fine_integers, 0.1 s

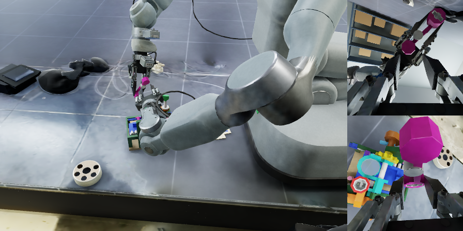R 493 -13 233, 11 52 -85, 81 45 37, 31. L 452 53 304, 16 -98 -14, 92 20 -33, 34. Camera 368 863 873, -1 -76 -65, -100 2 0
49335,-1317,23288,-13653,-25374,-7873,3055,45153,5295,30423,9598,16327,-12571,3440

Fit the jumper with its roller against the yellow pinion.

49620,-2145,23873,-14159,-24331,-7690,0,45022,6428,30344,8591,17139,-12887,3425
